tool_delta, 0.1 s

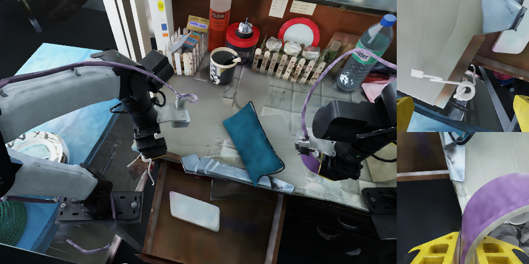R 304 519 240, -8 100 3, 39 1 92, 10. L -99 550 345, 16 99 4, 23 0 -97, 91. Camera 651, 2 84 55, 100 -2 0

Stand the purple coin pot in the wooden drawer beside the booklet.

R501502499499500499490 L502496499499500500501
